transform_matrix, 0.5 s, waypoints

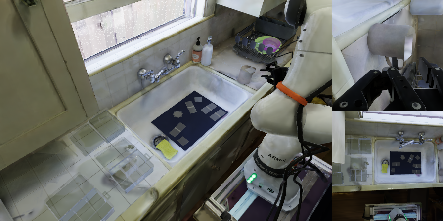R 322 -520 130, 85 -19 -50, 49 -11 87, 37. Camera -49 565 868, 51 -46 -73, -67 -74 0
matrix: 0.218 0.488 0.845 0.322 0.976 -0.111 -0.188 -0.520 0.002 0.866 -0.501 0.130; gripper: 0.037

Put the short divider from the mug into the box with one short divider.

matrix: 0.218 0.250 0.943 0.325 0.976 -0.059 -0.210 -0.521 0.003 0.966 -0.257 0.108
